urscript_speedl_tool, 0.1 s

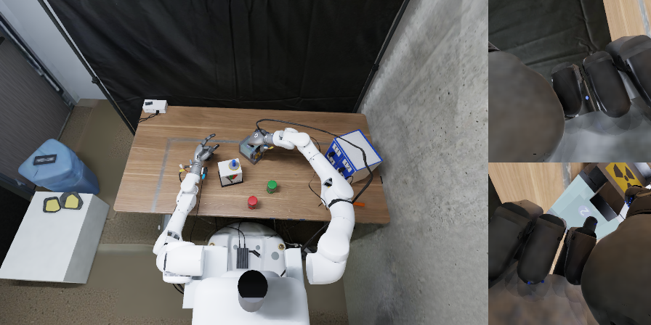R 87 1194 727, 18 97 19, 72 1 -69, 42, tips -59 -140 229, -58 -193 228, -27 -140 130, -8 -146 122, 9 -152 116. L -131 1150 735, 92 -20 34, -22 46 86, 96, tips -74 119 217, -79 234 214, -28 152 127, -8 157 118, 9 162 111. Camera 1314, 1 88 47, 100 -1 0

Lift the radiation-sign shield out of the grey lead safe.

speedl(in_tool([-0.007, -0.001, 0.013, 0.00, 0.00, 0.00]), a=5) # right
rq_move(143) # right
set_thumb([0.000, 0.000, 0.000]) # right
set_index([0.000, 0.000, 0.000]) # right
set_middle([0.000, 0.000, 0.000]) # right
set_ring([0.000, 0.000, 0.000]) # right
set_little([0.000, 0.000, 0.000]) # right
speedl(in_tool([0.000, 0.000, 0.000, 0.00, 0.00, 0.00]), a=5) # left
rq_move(0) # left
set_thumb([0.000, 0.000, 0.000]) # left
set_index([0.000, 0.000, 0.000]) # left
set_middle([0.000, 0.000, 0.000]) # left
set_ring([0.000, 0.000, 0.000]) # left
set_little([0.000, 0.000, 0.000]) # left
